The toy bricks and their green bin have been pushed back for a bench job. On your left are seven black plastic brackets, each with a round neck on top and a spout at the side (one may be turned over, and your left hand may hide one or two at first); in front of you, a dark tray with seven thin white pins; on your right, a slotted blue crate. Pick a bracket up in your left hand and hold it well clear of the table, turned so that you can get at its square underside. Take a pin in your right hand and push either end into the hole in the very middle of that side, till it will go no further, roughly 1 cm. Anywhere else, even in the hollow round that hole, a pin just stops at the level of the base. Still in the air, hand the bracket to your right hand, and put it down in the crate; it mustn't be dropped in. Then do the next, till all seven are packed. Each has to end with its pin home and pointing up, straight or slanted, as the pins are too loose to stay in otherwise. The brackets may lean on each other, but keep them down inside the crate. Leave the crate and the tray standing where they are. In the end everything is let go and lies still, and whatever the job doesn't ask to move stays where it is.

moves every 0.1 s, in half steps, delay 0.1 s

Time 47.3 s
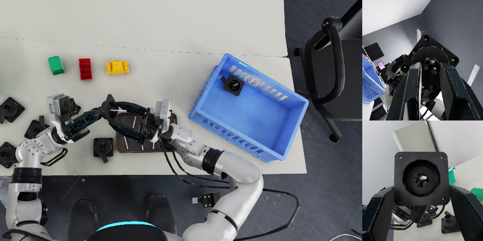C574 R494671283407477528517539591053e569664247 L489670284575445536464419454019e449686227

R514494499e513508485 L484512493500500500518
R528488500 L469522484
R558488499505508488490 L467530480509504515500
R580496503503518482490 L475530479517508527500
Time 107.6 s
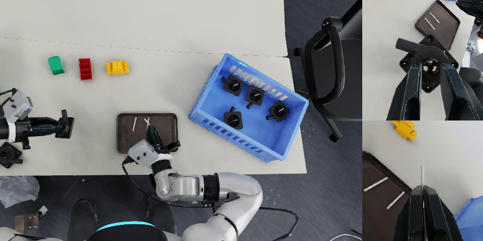C574 R518696283475527593563432537001e572670240 L464691278589542519541444428017e432665227

R487424515568464460500 L556450509486490437490
R485422513568466460500 L553450511486490437490
R481422509568468458500 L549452511484490437490
R480428505567470456500 L549452511486492435490
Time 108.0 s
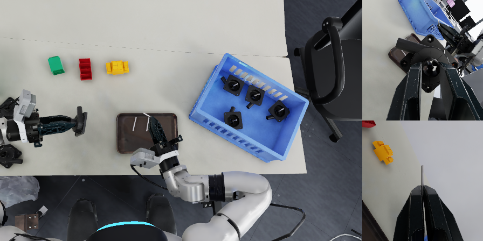C574 R517685286459501591535408516001e574663241 L473684280597509523522425437017e435671228

R480430503567472454500 L547452511486494435490
R476434501567472454500 L545452513486494437490
R474436497567474454500 L543454512486494437490
R472440494567478454500 L541452512486494437490
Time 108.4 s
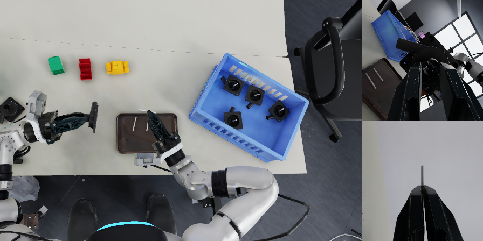C574 R515676287445484582509401487001e574657244 L481679282594480528498417445017e439677228

R470444492567480454500 L539452512486496437490
R465448490569484452500 L534456508489498447490
R461452488571484454500 L526464505492498458490
R461464488562488461500e479484519 L518474501496500472490
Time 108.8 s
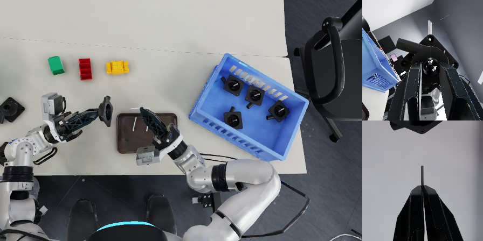C574 R508667286428473564482418445001e571651248 L487672284580451535470417453017e446684227

R465474490552492467500e479490517 L514480501499500480490
R462484492535494480500 L510486499501502490490
R462490496523496491500 L508490496500502494490
R474492499512496499500 L508492496
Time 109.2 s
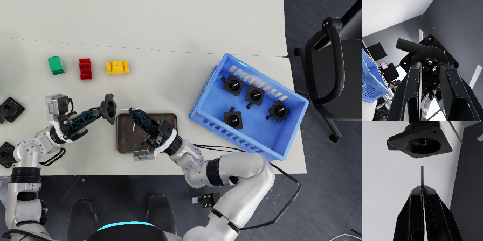C574 R503667284421473556472435430001e567650251 L488671285576447537466418454017e449686227

R488486501508498500500 L506490496502504496490
R496486500506498500500 L506490496502504496490
R494484498506498500500 L506492496
R494482498506498502500 L506496496
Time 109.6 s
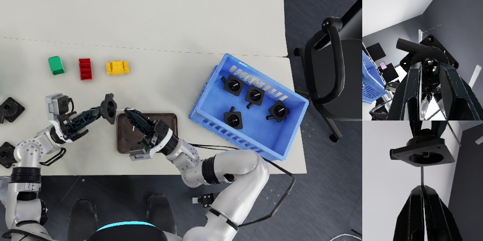C574 R502667285421473556471436429001e566651252 L488670285576446537464419454017e449686227

R492482498506496502500 L504498498
R494486498504496502500
R496490498
R498494500
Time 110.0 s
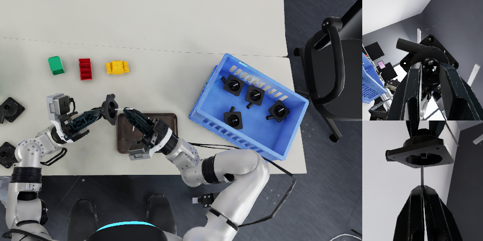C574 R501666285421472554473437428001e566650252 L489670284576445536464419454017e449686227

hold
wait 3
R498504498
R496508498
R492508498
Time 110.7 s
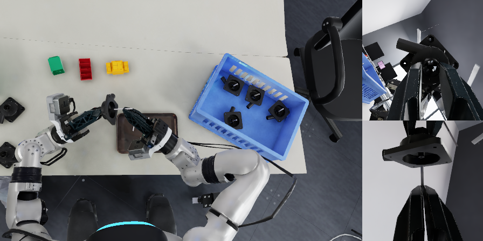C574 R500665284420471553474437427001e565650253 L489670284576445536464419454017e449686227

R492510502
R496508502
R500508502
R500508502
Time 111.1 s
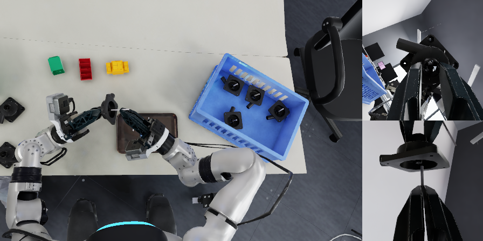C574 R499665284421470553474437426001e564651253 L489670285576445536464419453017e449686227

R500508502
R500508502
R500508502
R500506500
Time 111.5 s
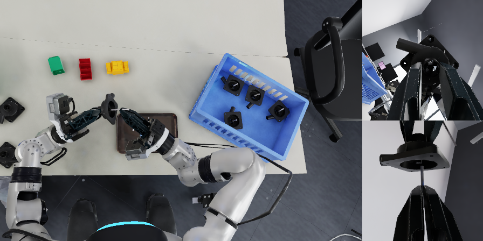C574 R499666284421470553474438426001e564651253 L489670285576446536464419453017e449686227

R500506500
R500506500
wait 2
R502504500
R504504502
R502508504
R500508506
R500508506
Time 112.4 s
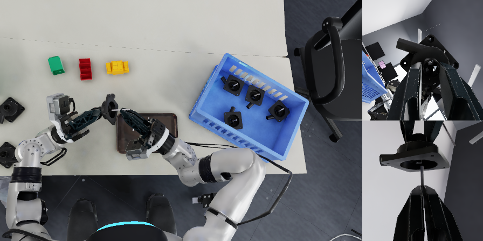C574 R499666284421470553474438426001e564652253 L489670285576446536464419454017e449686227

R500506504
R502506504
R502506504
R502506504
R502506504
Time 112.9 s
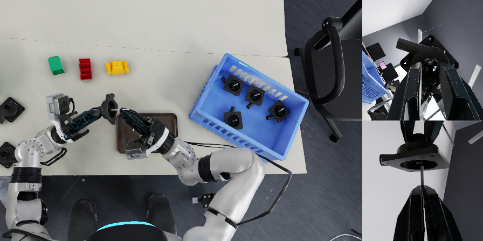C574 R499666284421469552475439425001e564652253 L489670285576446537465419454017e449686227

R502506504
R500504502
R500504502
R502504502
R502504502
R500504502
R502504502
R504506504
R508506504
R506508506
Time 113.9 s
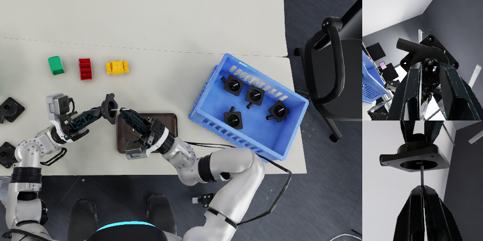C574 R499666284421469552475438425001e564652253 L489671285576446537465419454017e449686227

R502510506
R502504506
R502504506
R504504506
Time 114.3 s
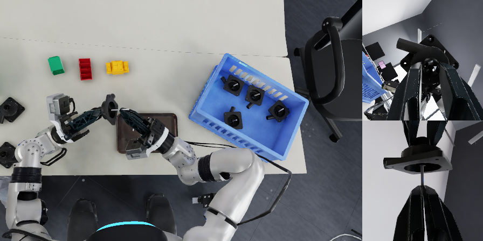C574 R499667284420470552475438426001e564652253 L489670284576446536464419454017e449686227

R504504506
R504504504
R504504504
R504502504
R504502504
R504502502
R504502502
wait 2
R496500500
R492498500
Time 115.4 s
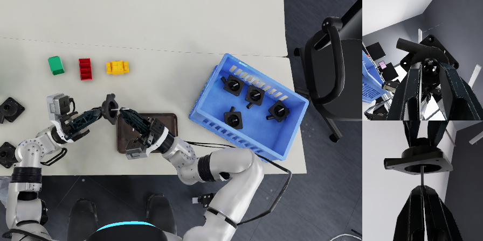C574 R499667285420470552475438426001e563653253 L489671285576446537465419454017e449686227

R486498497
R484496495
R486496493 L502498496
R490494495
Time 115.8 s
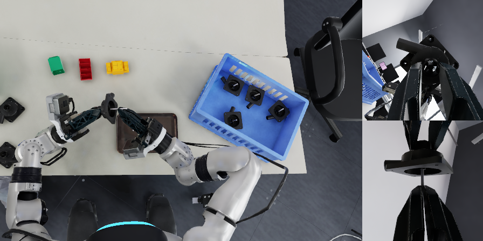C574 R498668285421471554473437427001e562653254 L488671285576446537465419453017e449686227

R492494496
R492496496
R494496496
R494496496
R494496496
R494496496
R494496496
R494496496
R494496496
R494496496
R494496496
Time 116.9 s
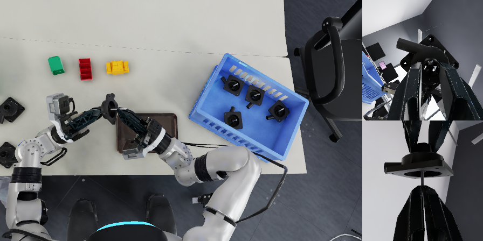C574 R498667285421471554473437427001e562653254 L489670285576446537465419454017e449686227

R492494496
R488494493
R488494493
R492494496
R492494494
R492494494
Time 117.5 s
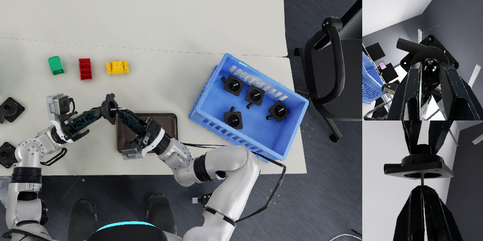C574 R497667285421471555473437427001e561653255 L489670285576446536464419454017e449686227

R492494496
R492494494
R492494494
R492494494
R492494494
R492494494
R492494494
R492494494
R492494494
R492494494502496502514
R492494494502496502514
R492492494504496502509
R492490494504496502500 L498504504
R496490496506496502500 L498504506
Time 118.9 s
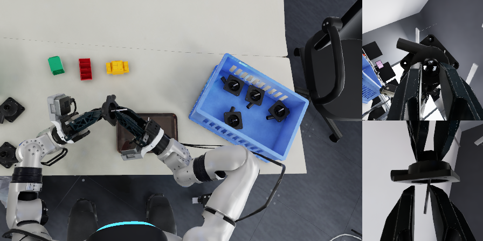C574 R497668285421473555472436428014e561653255 L489669284576444535462420454017e449686227

R498490496506498502500 L498504506
R498490496 L498504506
R498490496484496493512 L498504504
R498492498465494484512 L498506504
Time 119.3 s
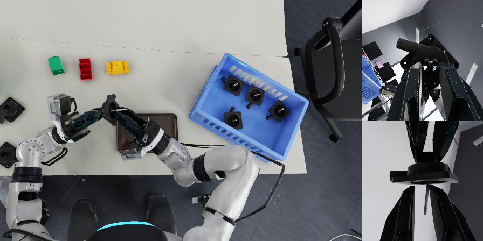C574 R497667285421473555472436428020e563649254 L489669284576445535463420454017e449686227

R498502496429492478518 L498504502
R498514494403494475513 L498504502
R495512488387492482519
R489514481382490489513
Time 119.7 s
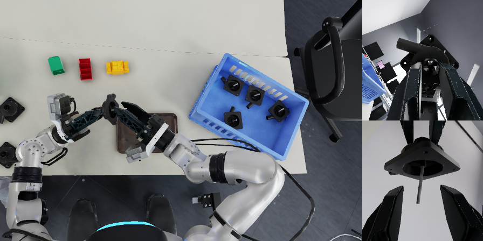C574 R498665286418511557462416462044e568636248 L489670284576445535463419454017e449686227

R489512481382490499518
R493500490384496505513e498494498
R492488496387498514519e491510514
R490476499391500522513
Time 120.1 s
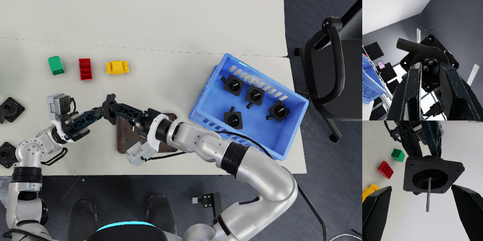C574 R498670284418547533459412525067e569631246 L489670284576445536463419454017e449686227

R490468501394504530507
R494466508396512534500
R493466510398518538500
R493464512400522540500
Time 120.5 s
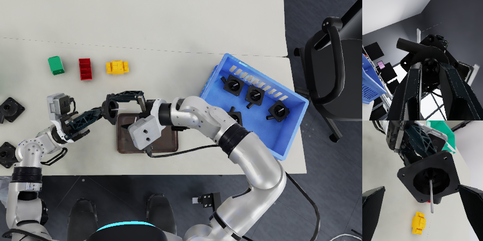C574 R497669283414550508470437571074e566635250 L489670284576445536463419454017e449686227

R493466514401528545500
R493468514401532545500e508538502
R493470514411532543500e514534497
R493468510424532540500
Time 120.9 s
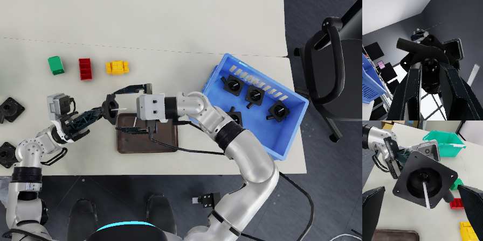C574 R496668284404528498496493600074e566640251 L489670284576445536464419454017e449686227

R493468510442528531500
R496476508452524525500
R488486507473514517500
R482490507487508509500
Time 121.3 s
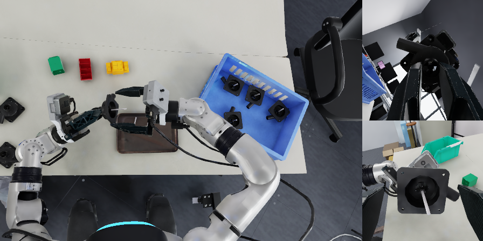C574 R495666284401516506509522597074e568644250 L489670284576445536464419454017e449686227

R482492507498504506500e498522506
R486492507500504506500e500524502
R490488505
R494482508
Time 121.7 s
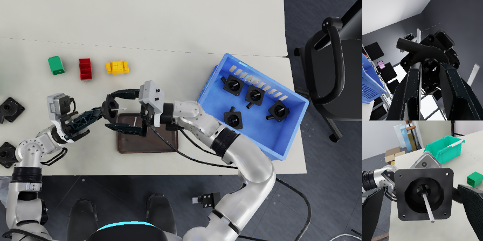C574 R492667284401514506509525596074e567647251 L489670284576445536464419454017e449686227

R500486508
R500488506
R500490506
R500490506
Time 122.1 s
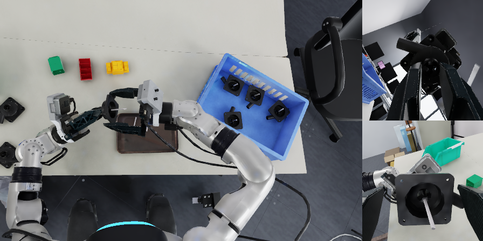C574 R492666284401514506510524597074e567647251 L489670284576445536464419454017e449686227

R500492506
R500494504
hold
hold
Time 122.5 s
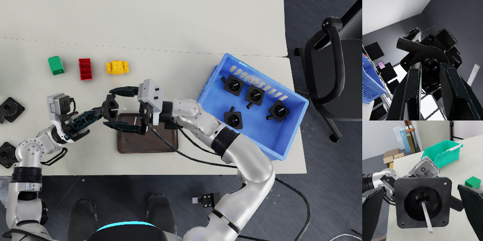C574 R492665285401513507510523597074e567647251 L489670284576445536464419454017e449686227

hold
R500498500498500500460
R500498500498500500460
R500498500500500500460
R500498500500500500460
